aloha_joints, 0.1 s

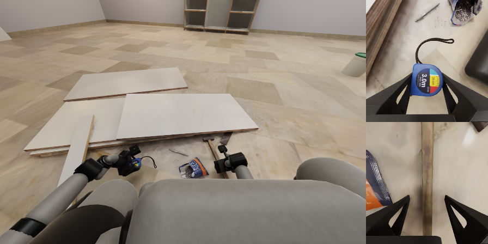R joints 30 15 -5 -125 -20 72 -23, 375 -190 28, 30 7 -95, 23 -97 0, 79. L joints 51 67 36 -132 13 24 -53, 338 305 120, 27 -42 -87, -85 -53 0, 60. Torso joints 11. Base. Camera 63 59 738, 69 -1 -72, 1 -100 2
[0.894, 1.174, 0.627, -2.304, 0.218, 0.426, -0.924, 0.67, 0.525, 0.267, -0.096, -2.173, -0.342, 1.252, -0.400, 0.88, 0.011, 0.000, 0.000, 0.000]

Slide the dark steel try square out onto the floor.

[0.894, 1.174, 0.627, -2.304, 0.218, 0.426, -0.924, 0.21, 0.501, 0.286, -0.097, -2.227, -0.342, 1.324, -0.411, 0.88, 0.011, 0.000, 0.000, 0.000]
